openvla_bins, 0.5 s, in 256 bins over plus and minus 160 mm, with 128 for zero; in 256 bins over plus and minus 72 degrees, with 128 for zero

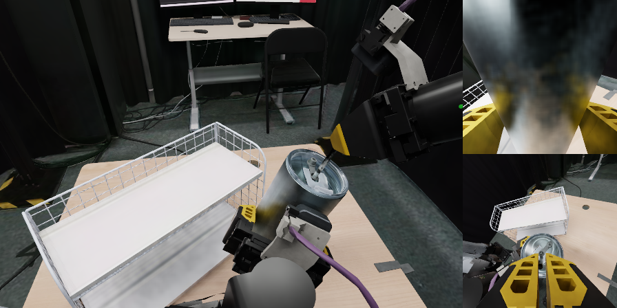R 131 -18 340, -63 22 75, 73 -17 66, 5. L 74 109 436, 27 -51 82, 90 43 -3, 86. Camera 595, -1 -80 -60

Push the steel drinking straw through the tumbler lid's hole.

128 128 128 128 128 128 0 129 127 127 128 128 128 165
